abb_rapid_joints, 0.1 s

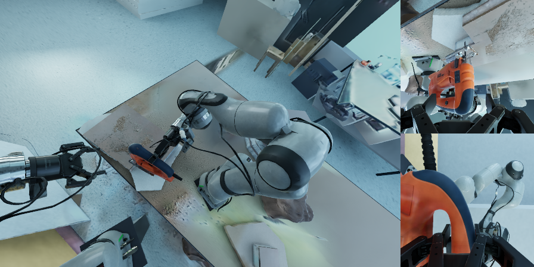R joints 11 -15 -8 -158 70 77 123, 213 -21 344, -45 89 2, -1 -3 100, 47. L joints -2 -42 8 -157 -50 100 -65, 299 132 347, -6 -81 -59, 100 -8 1, 89. Camera 65 -2 919, 26 -42 -87, -50 -83 25
T_ROB_R: MoveAbsJ [10.6,-15.3,-7.9,-158.4,70.4,77.0,123.3], vmax, fine, tool0;
T_ROB_R: g_MoveTo 47.2;
T_ROB_L: MoveAbsJ [-1.6,-41.6,8.3,-157.2,-49.5,99.9,-65.1], vmax, fine, tool0;
T_ROB_L: g_MoveTo 89.2;

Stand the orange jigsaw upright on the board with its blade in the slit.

T_ROB_R: MoveAbsJ [9.4,-18.2,-7.6,-162.8,71.9,81.3,122.1], vmax, fine, tool0;
T_ROB_R: g_MoveTo 8.2;
T_ROB_L: g_MoveTo 89.1;
